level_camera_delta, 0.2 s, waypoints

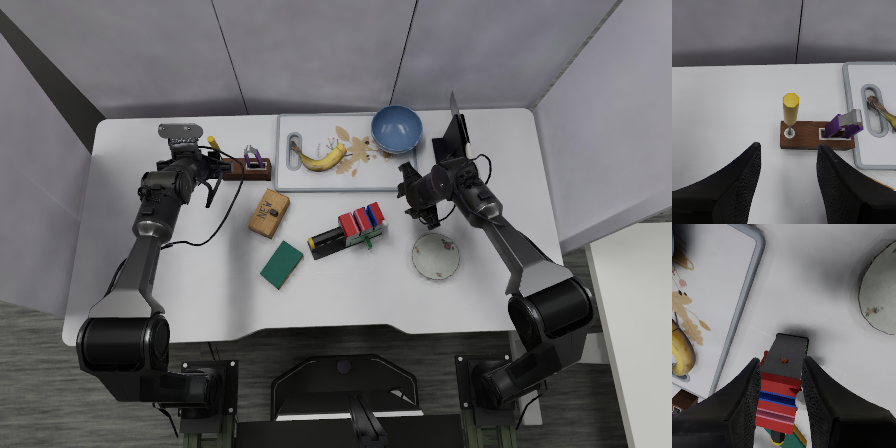R 159 855 318, -20 97 15, 43 23 -87, 29. L -276 801 398, -1 78 63, 100 1 0, 41. Camera 998, 0 95 30, 100 0 0

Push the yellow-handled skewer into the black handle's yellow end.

R483547508491509500499 L500507518503499499499
